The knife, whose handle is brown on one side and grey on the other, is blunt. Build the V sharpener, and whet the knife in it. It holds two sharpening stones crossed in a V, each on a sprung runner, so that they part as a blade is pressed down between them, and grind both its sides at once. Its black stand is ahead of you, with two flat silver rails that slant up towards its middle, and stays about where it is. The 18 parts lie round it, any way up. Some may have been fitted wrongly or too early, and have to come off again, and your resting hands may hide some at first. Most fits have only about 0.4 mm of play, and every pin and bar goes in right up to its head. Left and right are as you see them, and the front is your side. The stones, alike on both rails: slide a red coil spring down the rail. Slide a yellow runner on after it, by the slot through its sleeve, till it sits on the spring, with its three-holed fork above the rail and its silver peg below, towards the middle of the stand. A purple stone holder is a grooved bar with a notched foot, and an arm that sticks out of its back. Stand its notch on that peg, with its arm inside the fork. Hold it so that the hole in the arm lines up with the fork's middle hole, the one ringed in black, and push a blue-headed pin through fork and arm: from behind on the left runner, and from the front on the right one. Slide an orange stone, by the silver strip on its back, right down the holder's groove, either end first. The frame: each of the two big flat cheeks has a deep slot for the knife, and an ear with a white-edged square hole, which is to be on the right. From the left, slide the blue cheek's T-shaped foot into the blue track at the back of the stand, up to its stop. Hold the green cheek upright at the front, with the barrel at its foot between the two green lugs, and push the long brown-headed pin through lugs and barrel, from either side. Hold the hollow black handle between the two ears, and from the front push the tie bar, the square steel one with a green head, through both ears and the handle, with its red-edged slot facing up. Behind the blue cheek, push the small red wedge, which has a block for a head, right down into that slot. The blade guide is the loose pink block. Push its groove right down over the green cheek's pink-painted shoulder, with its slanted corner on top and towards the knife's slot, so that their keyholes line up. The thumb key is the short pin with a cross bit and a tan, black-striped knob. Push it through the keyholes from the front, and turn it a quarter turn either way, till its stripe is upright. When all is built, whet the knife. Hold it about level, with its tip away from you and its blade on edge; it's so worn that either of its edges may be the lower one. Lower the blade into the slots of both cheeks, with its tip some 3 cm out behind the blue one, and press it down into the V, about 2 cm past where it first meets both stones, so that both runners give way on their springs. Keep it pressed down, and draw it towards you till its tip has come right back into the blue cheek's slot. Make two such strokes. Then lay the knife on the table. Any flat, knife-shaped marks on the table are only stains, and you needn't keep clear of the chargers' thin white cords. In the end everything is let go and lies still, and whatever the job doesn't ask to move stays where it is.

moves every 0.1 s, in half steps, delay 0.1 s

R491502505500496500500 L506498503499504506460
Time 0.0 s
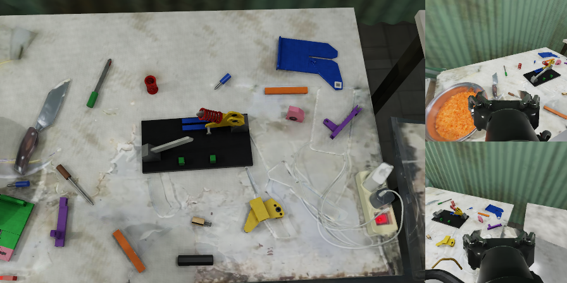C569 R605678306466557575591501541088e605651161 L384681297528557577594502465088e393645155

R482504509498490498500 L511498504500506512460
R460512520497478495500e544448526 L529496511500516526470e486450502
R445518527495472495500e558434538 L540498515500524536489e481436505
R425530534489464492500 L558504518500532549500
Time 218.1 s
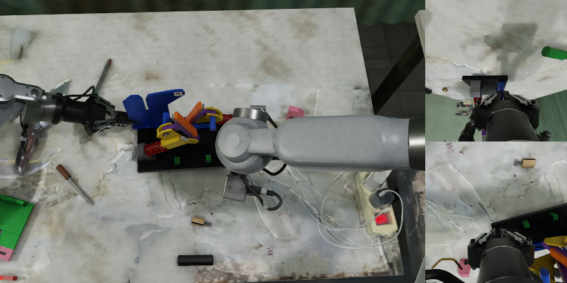C569 R517748333507596526403501523013e593631301 L461738356585552505494500600005e391639288

R498510502 L506508499e499516496
R498506502 L509512497e499518496
R498506498 L506508501
R498506498 L502506500
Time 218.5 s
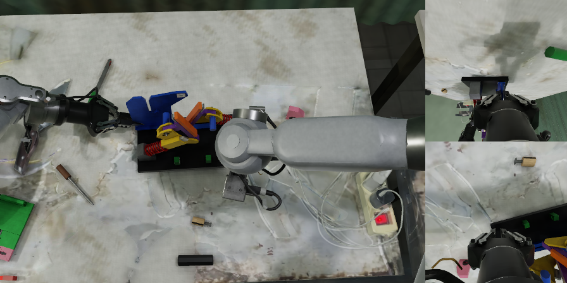C569 R517749334507596526403501523012e593632301 L462740356585552505495500600005e391641288

R498506498
R498506498
R500506498
R500506498
R500506498
R500506498
R498506498
R500506498
R500506498
R500506498
R500506498
R500506498
R500506498 L502500500
R500506498 L504502499
R500506498 L506502499498500498496
R500506498 L508504499
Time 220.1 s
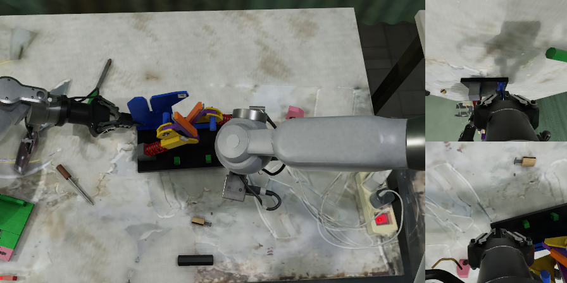C569 R517749334507596526403501523012e592632301 L463741356585552505494500600005e391641288

R500506498 L508504501
R500506498 L506502501
R500506498 L506500501
R500506498 L508500499
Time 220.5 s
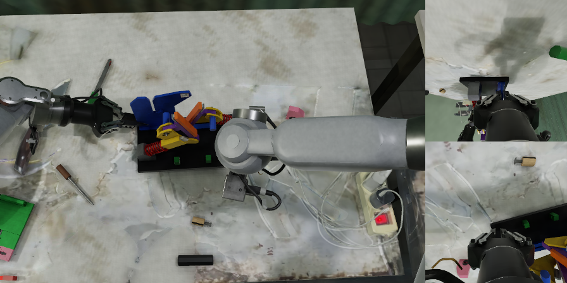C569 R517749334507596526403501523012e592632301 L464741356586551505494500600005e392642288

R500506498 L510502500
R500506498 L512502500
R500506498 L510500500
R500506498 L510500500
R500506498 L511502498
R500506498 L511500498
R500506498 L510500500
R500506498 L511500498
R500506498 L511500498
R500506498 L510500500
R500506498 L510500500
R500506498 L511500498
R500506498 L511500498
R500506498 L511500498
R500506498 L510500500
R500506498 L506500499
R500506498 L502500500
R500506498 L498500500
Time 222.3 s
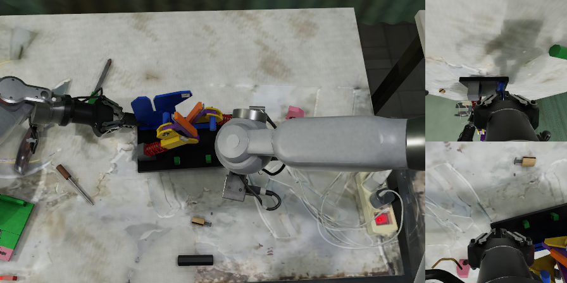C569 R517749334507596526403501523012e592632301 L464741356585552505494500600005e392642288

R500506498 L494500501
R500506498 L496500501
R500506498 L495500503
R500506498
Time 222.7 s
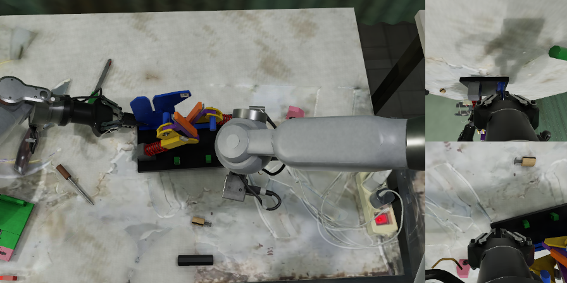C569 R517749334507596526403501523012e592632301 L464741356586551505495500600005e392642288

R500506498
R500506498
R500506498
R500506498
R500506498
R500506498
R500506498
R500506498
R500506498
R500506498
R500506498 L500500498
R500506498 L501500496
R500506498 L501500496
R500506498
R500506498 L498500498
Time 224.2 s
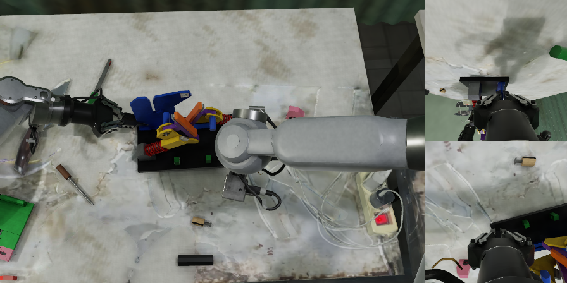C569 R517749334507596526403501523012e592632301 L464741356586551505494500600005e392642288

R500506498 L500502498
R500506498 L500502500
R500506498 L502502500
R500506498
R500506498 L502500500
R500506498 L502500500
R500506498 L504500499
R500506498 L504500499
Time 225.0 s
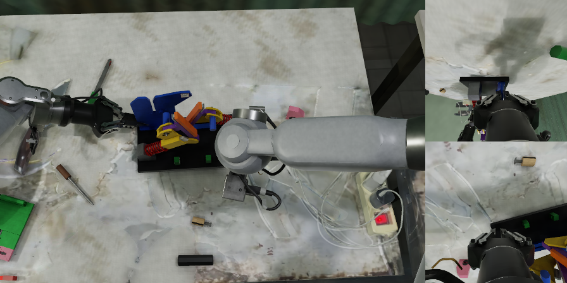C569 R517749334507596526403501523012e592632301 L464741356586551505494500600005e392642288

R500506498 L506500499
R500506498 L508500499
R500506498 L512500500e497504495
R500506498 L512500500e497504495
R500506498 L513500498
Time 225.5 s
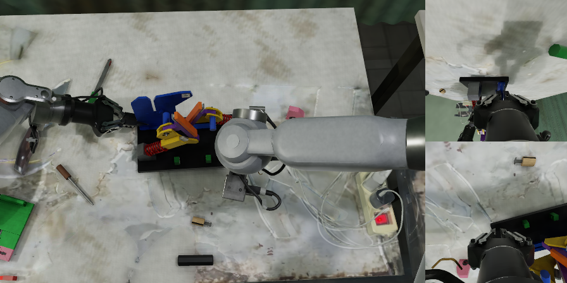C569 R517749334507596526403501523012e592632301 L464741356585552505495500600005e392642288

R500506498 L513500498
R500506498 L513500498
R500506498 L511500498
R500506498 L511500498
R500506498 L512500500
R500506498 L512500500
R500506498 L511500498
R500506498 L511500498
R500506498 L512500500
R500506498 L512500500
R500506498 L511500498
R500506498 L506500499
R500506498 L502500500
R500506498 L498500500
R500506498 L494500501
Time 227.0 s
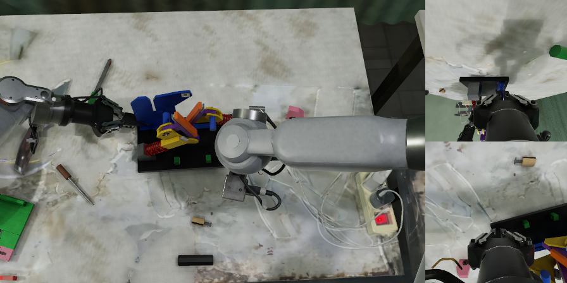C569 R517749334507596526403501523012e592632301 L464741356586552505494500600005e391643288

R500506498 L496500501
R500506498
R500506498
R500506498
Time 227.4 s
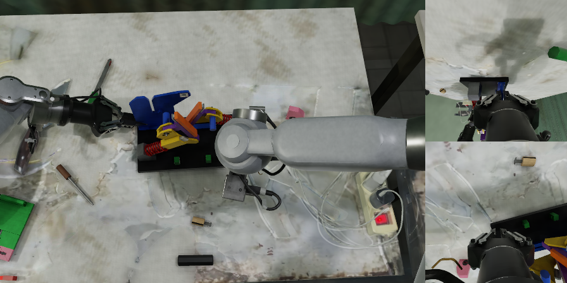C569 R517749334507596526403501523012e592632301 L464741356586551505494500600005e391643288

R500506498
R500506498
R500506498
R500506498
R500506498
R500506498
R500506498
R500506498
R500506498
R500506498
R500506498 L500500498
R500506498
R500506498 L501500496
R500506498 L501502496
R500506498 L501502496
R500506498 L500502500
R500506498
R500506498 L502502500
R500506498 L502500500
R500506498 L502500498
R500506498 L505500497
R500506498 L505500497
R500506498 L507500497
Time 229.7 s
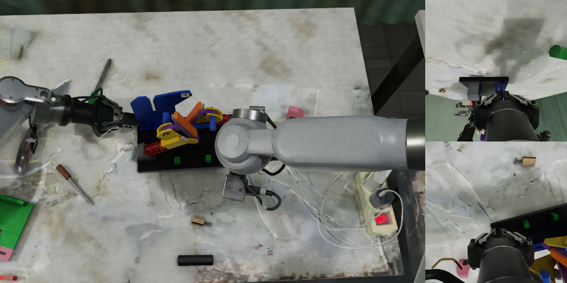C569 R517749334507596526403501523012e592632301 L464741356586551505494500600005e391643288

R500506498 L511500498
R500506498 L513500498
R500506498 L513500498
R500506498 L513500498
R500506498 L513500498
R500506498 L513500498
R500506498 L513500498
R500506498 L513500498
R500506498 L513500498
R500506498 L513500498
R500506498 L513500498
R500506498 L513500498
R500506498 L513500498
R500506498 L513500498
R500506498 L513500498
R500506498 L508500499
R500506498 L502500500
R500506498 L498500500
R500506498 L496500501
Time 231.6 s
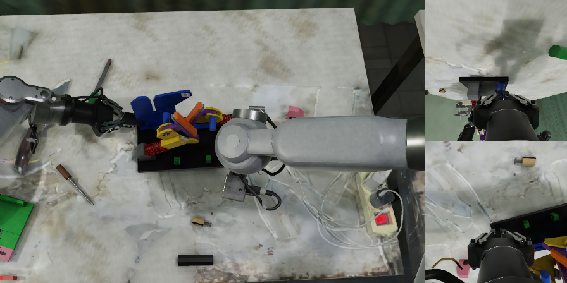C569 R517749334507596526403501523012e592632301 L464741356586551505494500600005e391643288

R500506498 L496500501
R500506498
R500506498
R500506498
